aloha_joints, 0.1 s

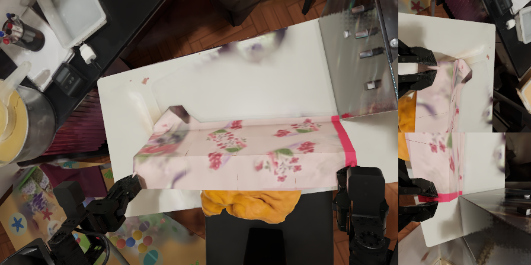R joints 34 -24 12 -145 -61 65 -68, 212 -202 204, 44 -16 -88, 2 -98 19, 9. L joints 26 104 -60 -136 86 -33 30, 174 342 202, 47 -9 -88, 9 -98 15, 9. Camera 302 -14 884, 0 24 -97, -1 -97 -24
[0.457, 1.820, -1.051, -2.381, 1.505, -0.574, 0.519, 0.10, 0.594, -0.421, 0.212, -2.531, -1.062, 1.137, -1.188, 0.09]

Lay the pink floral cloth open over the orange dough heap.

[0.474, 1.803, -1.071, -2.384, 1.470, -0.585, 0.541, 0.00, 0.646, -0.439, 0.198, -2.550, -1.058, 1.115, -1.174, 0.00]
